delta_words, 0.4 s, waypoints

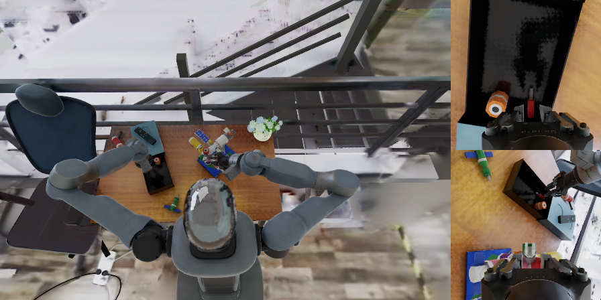R -74 1143 569, -61 68 41, -48 -72 49, 29. L -438 1328 630, -13 97 22, -85 0 -52, 26. Camera 1370, 0 88 48, 100 0 0

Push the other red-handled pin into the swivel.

R right 0 open 1 L left 5 down 26 away 6 tipaway 0
